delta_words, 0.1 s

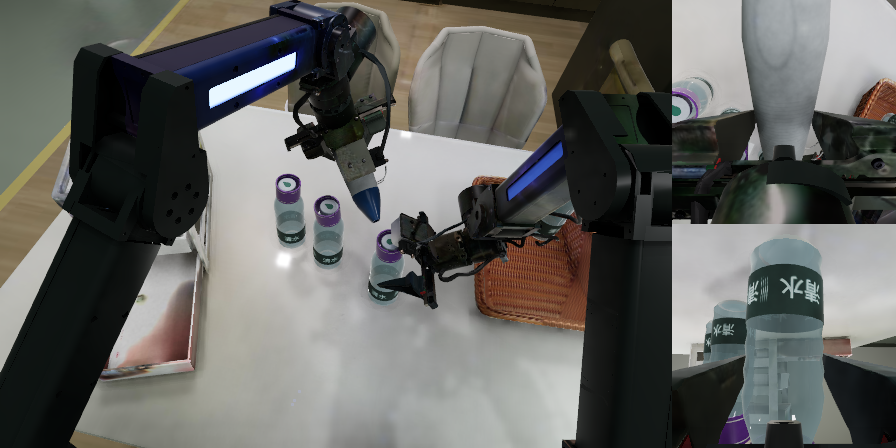R 102 607 359, -83 56 4, -6 -1 -100, 55. L 34 467 504, 24 93 26, 92 -31 25, 54. Camera 693, 2 80 60, 100 -3 0

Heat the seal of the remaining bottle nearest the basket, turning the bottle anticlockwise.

R left 5 up 9 near 8 ccw 11 tipleft 3 close 13 L right 0 close 40
